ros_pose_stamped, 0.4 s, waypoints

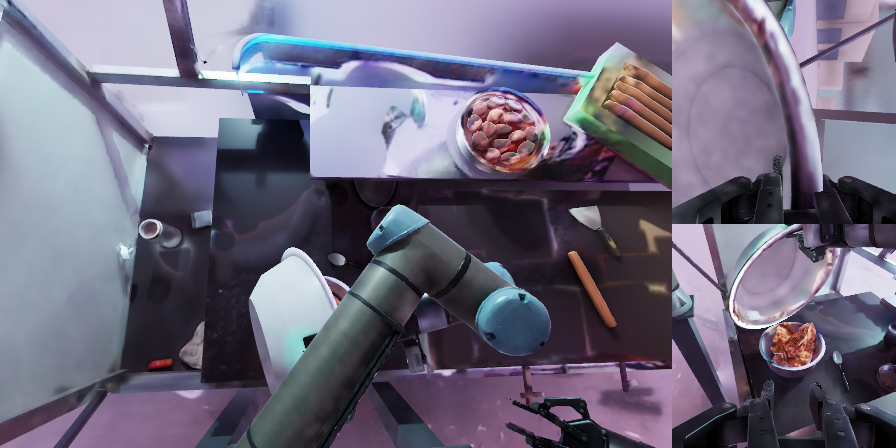R 251 -350 413, 27 72 -64, 94 -35 0, 34. L 396 15 451, -27 93 -24, -11 21 97, 17. Camera 473 18 993, 22 -8 -97, -2 -100 8
right_pose: {position: {x: 0.2507, y: -0.3498, z: 0.4133}, orientation: {x: -0.742, y: -0.518, z: -0.349, w: 0.242}}
right_gripper: {position: 0.0339}
left_pose: {position: {x: 0.3963, y: 0.0154, z: 0.4514}, orientation: {x: 0.130, y: -0.776, z: -0.613, w: 0.071}}
left_gripper: {position: 0.0168}

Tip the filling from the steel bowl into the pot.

right_pose: {position: {x: 0.2507, y: -0.3498, z: 0.4134}, orientation: {x: -0.742, y: -0.518, z: -0.350, w: 0.241}}
right_gripper: {position: 0.0337}
left_pose: {position: {x: 0.3987, y: 0.0173, z: 0.4514}, orientation: {x: 0.132, y: -0.777, z: -0.611, w: 0.075}}
left_gripper: {position: 0.0002}
